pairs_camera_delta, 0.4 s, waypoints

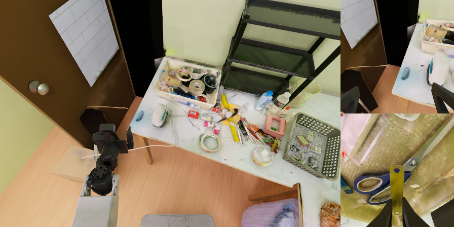R 863 496 608, 4 67 74, 98 -18 10, 12. L -203 62 652, -3 -63 78, 100 1 4, 89. Base. Camera 835, 1 -53 -85

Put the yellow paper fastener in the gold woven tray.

R: position x=+1 y=+12 z=+12 rotation rx=+0.4 ry=+0.3 rz=+1.1 grip=-12 | L: grip=-1 | base forward=+0 left=+0 turn_left=+0.0
